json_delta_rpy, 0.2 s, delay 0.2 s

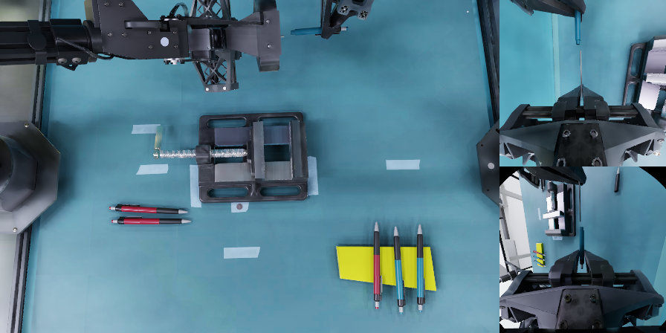R 221 -106 125, -48 31 -82, 86 2 -50, 8. L 207 44 115, 44 -33 -83, -89 -5 -45, 0. Camera -156 1 782, 22 3 -98, -1 -100 -4

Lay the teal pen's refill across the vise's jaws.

{"right": {"grip": 0.00}, "left": {"position": {"x": -23.7, "y": -10.7, "z": -1.0}, "rotation": {"roll": -0.1, "pitch": 4.9, "yaw": -0.1}}}
